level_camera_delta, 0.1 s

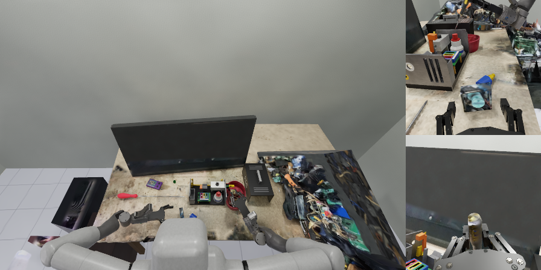R 179 936 467, -48 -37 79, 88 -24 42, 19. L -169 1078 401, 97 15 18, 18 -1 -98, 71. Camera 1149, 1 72 70, 100 -1 0

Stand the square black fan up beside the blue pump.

R500500500500500500481 L497496500500500500501
